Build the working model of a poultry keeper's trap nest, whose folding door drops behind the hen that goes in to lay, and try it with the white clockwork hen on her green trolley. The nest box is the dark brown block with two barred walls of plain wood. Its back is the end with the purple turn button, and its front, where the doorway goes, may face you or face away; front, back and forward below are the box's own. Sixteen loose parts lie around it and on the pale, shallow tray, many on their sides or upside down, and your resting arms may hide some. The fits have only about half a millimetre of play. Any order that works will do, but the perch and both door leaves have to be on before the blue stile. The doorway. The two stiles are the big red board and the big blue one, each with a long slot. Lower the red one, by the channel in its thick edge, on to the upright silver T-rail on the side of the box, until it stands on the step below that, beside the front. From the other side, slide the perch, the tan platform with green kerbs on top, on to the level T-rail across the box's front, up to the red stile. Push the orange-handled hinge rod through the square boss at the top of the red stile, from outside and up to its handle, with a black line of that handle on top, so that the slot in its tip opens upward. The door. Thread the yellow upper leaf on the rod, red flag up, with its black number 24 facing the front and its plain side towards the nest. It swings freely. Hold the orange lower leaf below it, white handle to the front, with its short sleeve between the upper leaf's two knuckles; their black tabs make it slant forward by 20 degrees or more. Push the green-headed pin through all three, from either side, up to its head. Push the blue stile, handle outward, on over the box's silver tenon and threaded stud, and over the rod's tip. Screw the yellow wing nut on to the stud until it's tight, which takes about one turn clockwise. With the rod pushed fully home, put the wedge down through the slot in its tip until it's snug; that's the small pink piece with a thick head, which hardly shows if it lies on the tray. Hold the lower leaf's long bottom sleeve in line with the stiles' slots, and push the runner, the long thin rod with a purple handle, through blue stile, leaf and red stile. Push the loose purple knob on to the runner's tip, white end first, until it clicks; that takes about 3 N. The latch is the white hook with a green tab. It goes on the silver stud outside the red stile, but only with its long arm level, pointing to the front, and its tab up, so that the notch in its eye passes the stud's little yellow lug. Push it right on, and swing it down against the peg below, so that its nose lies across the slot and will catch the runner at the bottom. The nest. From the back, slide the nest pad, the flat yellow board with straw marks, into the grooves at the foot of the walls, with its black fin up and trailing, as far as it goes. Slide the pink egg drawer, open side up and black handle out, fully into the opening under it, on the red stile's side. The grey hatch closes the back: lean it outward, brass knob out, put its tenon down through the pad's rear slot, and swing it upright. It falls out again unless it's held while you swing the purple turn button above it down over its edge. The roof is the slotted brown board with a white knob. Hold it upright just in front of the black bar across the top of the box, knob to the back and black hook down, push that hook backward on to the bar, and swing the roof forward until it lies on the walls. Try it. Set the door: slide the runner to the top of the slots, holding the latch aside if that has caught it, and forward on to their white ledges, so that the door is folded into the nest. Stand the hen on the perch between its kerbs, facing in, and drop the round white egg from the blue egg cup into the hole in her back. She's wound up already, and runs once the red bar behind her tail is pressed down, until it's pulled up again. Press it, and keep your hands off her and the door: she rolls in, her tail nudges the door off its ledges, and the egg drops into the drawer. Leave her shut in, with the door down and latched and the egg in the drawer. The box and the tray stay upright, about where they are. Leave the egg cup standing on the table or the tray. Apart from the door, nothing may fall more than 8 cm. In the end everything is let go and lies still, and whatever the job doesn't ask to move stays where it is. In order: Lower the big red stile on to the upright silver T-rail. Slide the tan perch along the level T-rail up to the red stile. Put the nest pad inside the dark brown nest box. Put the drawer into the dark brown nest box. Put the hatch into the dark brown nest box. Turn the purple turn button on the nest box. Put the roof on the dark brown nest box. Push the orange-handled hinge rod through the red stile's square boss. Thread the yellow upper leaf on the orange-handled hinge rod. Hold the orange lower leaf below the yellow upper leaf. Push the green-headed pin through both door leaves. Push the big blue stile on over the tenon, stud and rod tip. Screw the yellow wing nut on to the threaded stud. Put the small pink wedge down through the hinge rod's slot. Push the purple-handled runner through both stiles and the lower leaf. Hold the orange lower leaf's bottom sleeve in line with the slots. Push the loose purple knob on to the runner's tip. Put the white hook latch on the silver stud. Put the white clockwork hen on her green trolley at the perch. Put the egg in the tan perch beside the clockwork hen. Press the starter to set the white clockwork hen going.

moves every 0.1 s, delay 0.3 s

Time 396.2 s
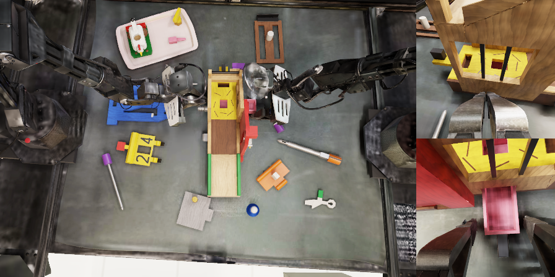C576 R527715326438579499505505600050 L498712330582557512486500599000

R507492501 L489494498500502500500
R512485501 L479487495
R514481500 L470483488500505500500
R514481501 L468481481500508499500
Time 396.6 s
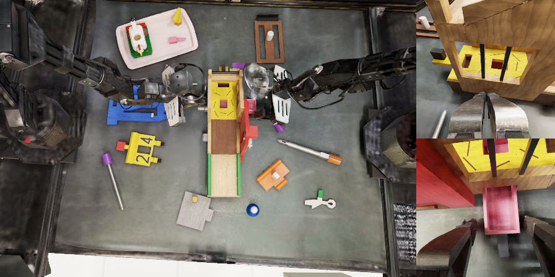C576 R527715326438579499505506600050 L498712330582557511487500599000

R513485502 L470486481500508500500
R509480501501499501500 L473488476500510500500
R507474500 L473489470500513500500
R506478501500499501500 L478494473500511501500
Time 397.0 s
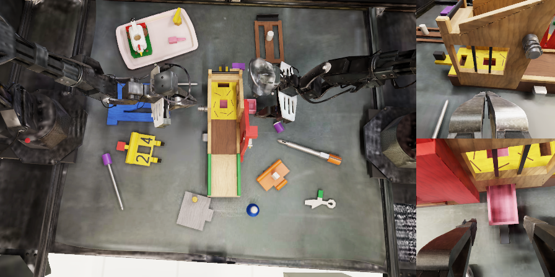C576 R530708326438578498505506600050 L489705325584554505494499600000

R504474500502498500500 L488498468501514500500
R503468500503499500500 L495502462501517500500
R501473501504499501500 L497503470501513500500
R499477489505495502513 L499506470500513501539
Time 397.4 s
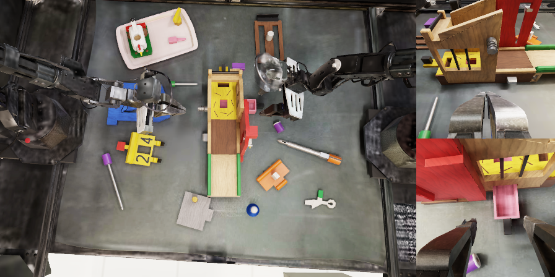C576 R532701324438578496504508600050 L484700316585552494507499600000

R499479476505492503513 L501507467500515501539
R498480474504492504508 L502506468500514501528
R500484470503492504500 L502505468500514500508
R503488467503491504500 L501505468500514500500
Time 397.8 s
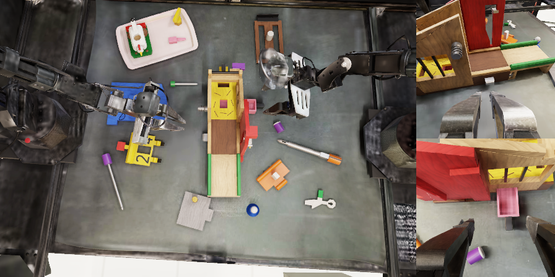C576 R533692321437577496500505600061 L484701305583551480525497597030

R504488462503490505500 L500505467499514500500
R504494475502494503500 L499504477499509501500
R505494476502494503500 L498504477499510501500
R507492472502492504500 L497506474500512501500
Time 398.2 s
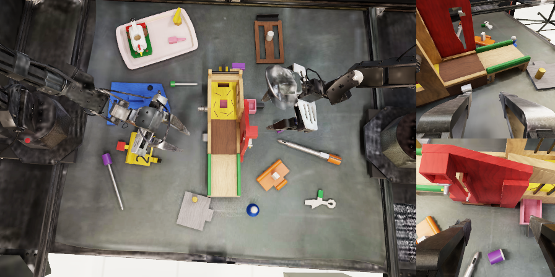C576 R533686308433574490487501599062 L485701294579551466541497591038

R508489463503490505500 L496506469500514501500
R507495475502493504500 L496505477500510501500
R508494477502493504500 L496505478499509501500
R511494474501493504500 L495507476499510501500
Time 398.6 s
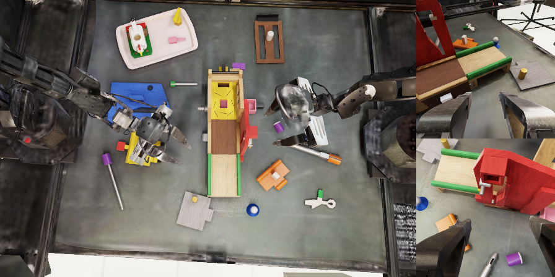C576 R535682298431571485477498597062 L485702286574550456552497585038

R512491465502490506500 L493508470499512501500
R509495476501493504500 L495505479499509501500
R507494477500495504500 L499507480499507502500
R507491474498495505500 L502510479500506502500
